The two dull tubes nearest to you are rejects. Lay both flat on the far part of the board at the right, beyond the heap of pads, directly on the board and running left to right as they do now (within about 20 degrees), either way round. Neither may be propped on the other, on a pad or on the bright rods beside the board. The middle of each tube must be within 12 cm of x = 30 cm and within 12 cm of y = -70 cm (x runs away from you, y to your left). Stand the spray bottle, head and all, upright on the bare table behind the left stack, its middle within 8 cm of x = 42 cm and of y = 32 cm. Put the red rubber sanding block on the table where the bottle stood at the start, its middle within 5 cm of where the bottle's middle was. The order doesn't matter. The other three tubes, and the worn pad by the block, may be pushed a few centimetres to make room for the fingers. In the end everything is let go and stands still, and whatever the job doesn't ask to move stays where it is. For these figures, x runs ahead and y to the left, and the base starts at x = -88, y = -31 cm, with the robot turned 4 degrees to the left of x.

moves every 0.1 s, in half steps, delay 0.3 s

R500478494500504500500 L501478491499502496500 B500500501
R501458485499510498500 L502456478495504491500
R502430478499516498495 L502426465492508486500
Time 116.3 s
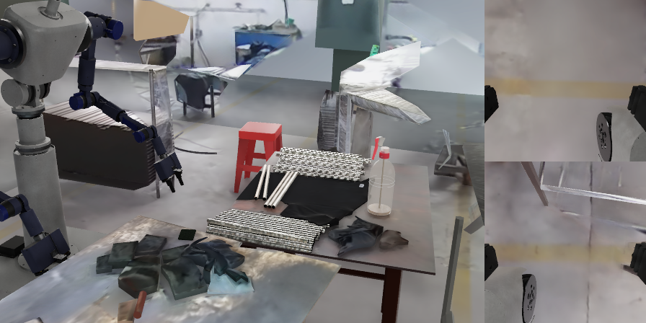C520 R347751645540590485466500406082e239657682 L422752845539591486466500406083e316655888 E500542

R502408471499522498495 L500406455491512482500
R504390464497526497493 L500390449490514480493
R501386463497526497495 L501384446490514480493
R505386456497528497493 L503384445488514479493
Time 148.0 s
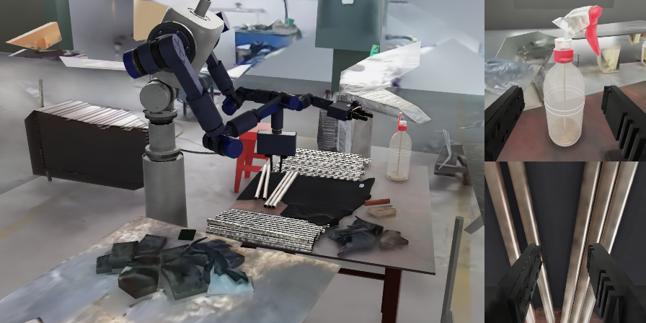C520 R525698760501600502599500484028e473645691 L628654801580512442441501419049e492652886 E500542

R481514509
R496504501
hold
hold
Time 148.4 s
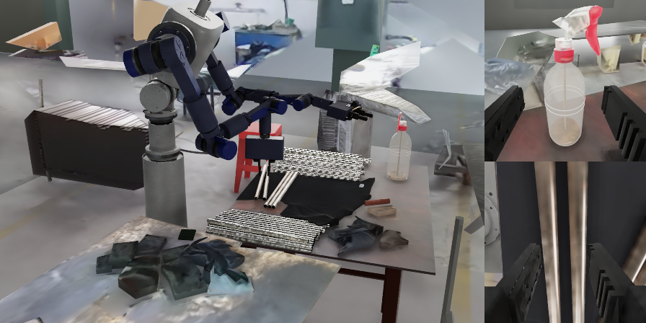C520 R517704763500600501599500486027e468647693 L628654802580512442441501419049e492652886 E500542

R492508501
R483518505
R480520503498498500500
R482516503
R492514501
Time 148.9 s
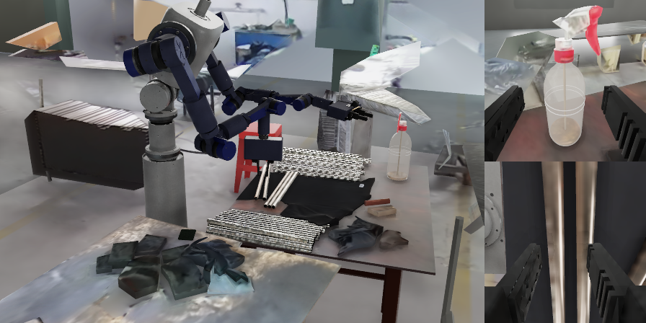C520 R515705764500600502599500486027e467647693 L628654802580512442441501419049e492652886 E500542

R498514500
R500514500
R500514500
R500512500
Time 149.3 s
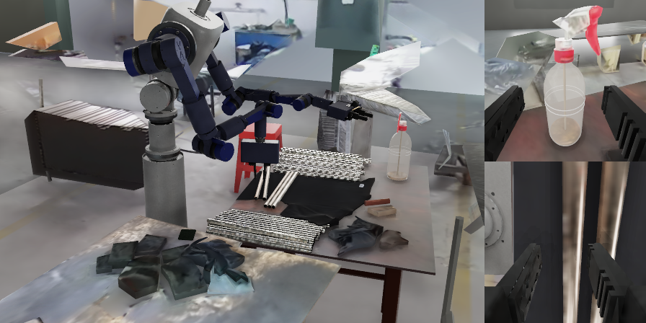C520 R513708764500600501599500487027e465648693 L628654802580512442441501419049e492652886 E500542

R500512498
R500508498
hold
R500500500500500500472
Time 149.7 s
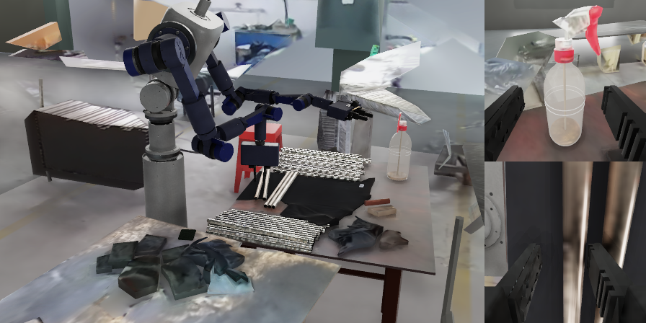C520 R513711764500600501599500487027e465648693 L628654802580512442441501419049e492652886 E500542

R500500500500500500472
R500500500500500500486
R500500500500500500488
R500500500500500500488
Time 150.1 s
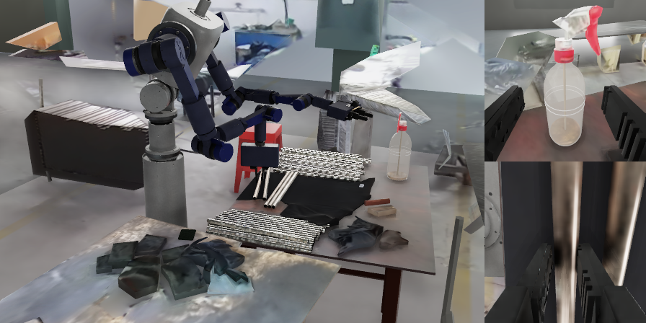C520 R513711764500600501599500487013e465648693 L628654802580512442441501419049e492652886 E500542

R500500500500500500488
R500480500
R500460498
R499436496
R501422492
R501436496
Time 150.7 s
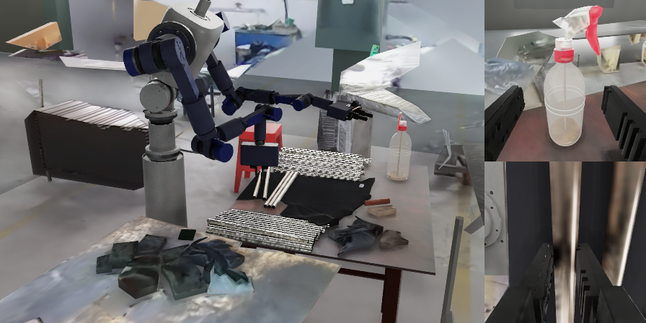C520 R513708763500600500599500487013e465648693 L628654802580512442441501419049e492652886 E500542

R500460498
R500478500
R500494500e509498492
Re507500493
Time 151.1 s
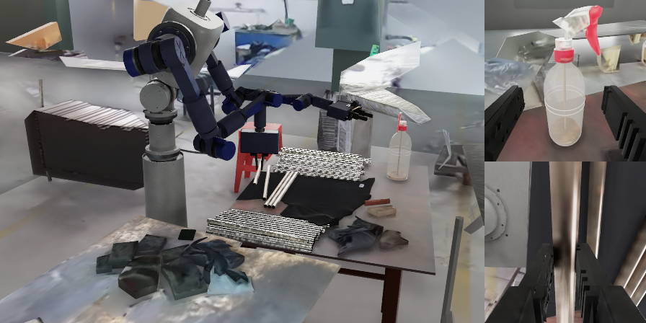C520 R513695762500600500599500487013e467647693 L628654802580512442441501419049e492652886 E500542

hold
hold
hold
R503494479
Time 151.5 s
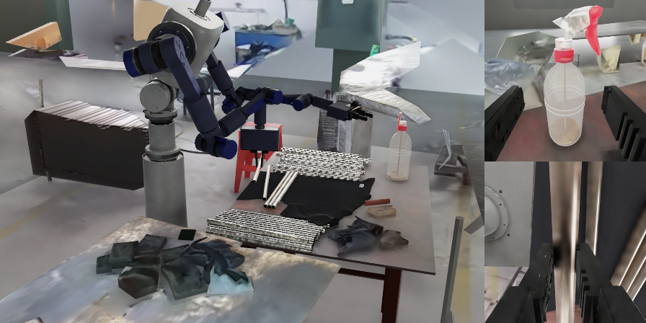C520 R513694763500600501599500487013e468647692 L628654802580512442441501419049e492652886 E500542

R505490457
R505484424
R507478397
R508480381
R509480375
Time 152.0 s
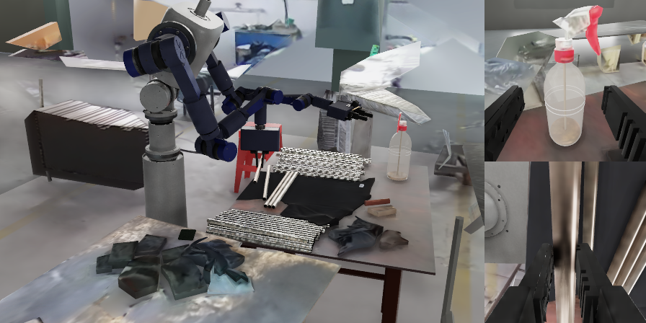C520 R513692754500600501599500488013e468649686 L628654802580512442441501419049e492652886 E500542

R511484372500502500490
R511486370500504500490
R511492370500504500490
R511494372500504498490
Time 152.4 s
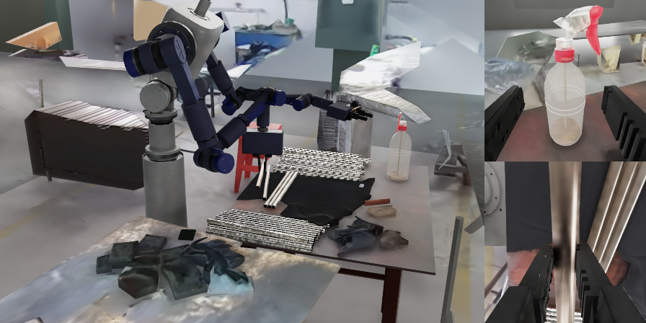C520 R516687728500600501599500487013e467654668 L628654802580512442441501419049e492652886 E500542

R510498368498506498490
R509502371498506500490e487488389
R511500370500506500490e484480383
R513500370500506500490
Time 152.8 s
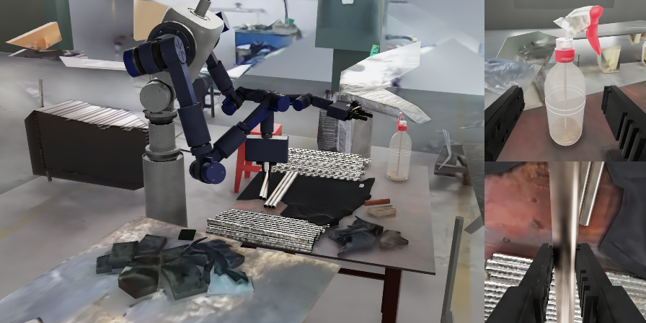C520 R518685700501600501599499484013e464654646 L628654802580512442441501419049e492652886 E500542

R512500366500506500490
R509500371500506500490
R509500371498506500490
R511500372498506500490e470454404
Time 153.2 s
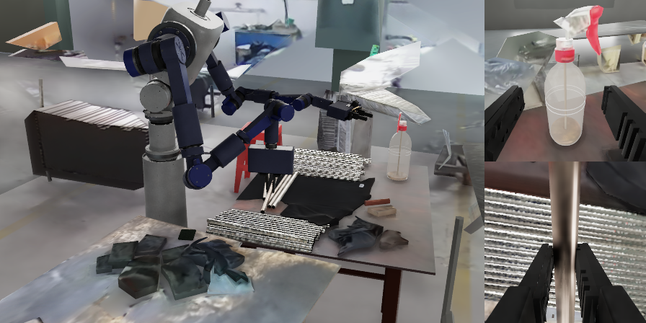C520 R520686673501600501598500480013e459651624 L628654802580512442441501419049e492652886 E500542

R512500368500508500490e468448404
R510500368500506500490
R507500371498506500490
R509500369498506500490
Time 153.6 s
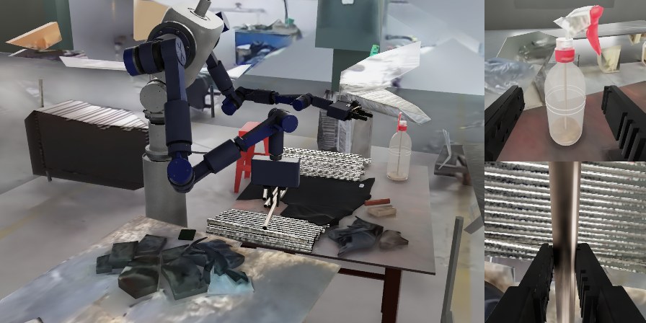C520 R523685645501600501597499476013e452643606 L628654802580512442441501419049e492652886 E500542

R509500371500506500490
R509500369500506500490
R509500371500506502490
R510498368498508500490
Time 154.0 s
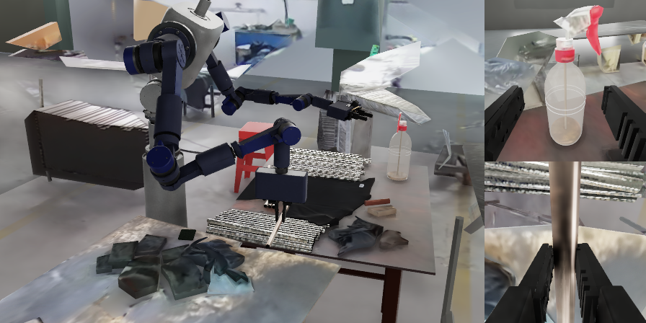C520 R525686617501600501596499472013e445634592 L628654802580512442441501419049e492652886 E500542

R509500373500508500490
R509500371500506500490
R509506375500506500490
R509514383500506500490
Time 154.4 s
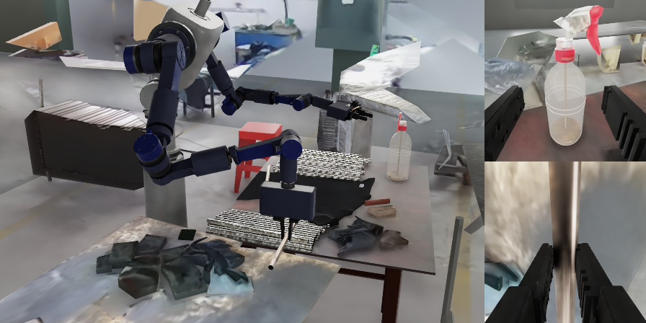C520 R527686589500600501595500468013e442626584 L628654802580512442441501419049e492652886 E500542

R506536402
R501558423500504500490
R498570454
R494578479
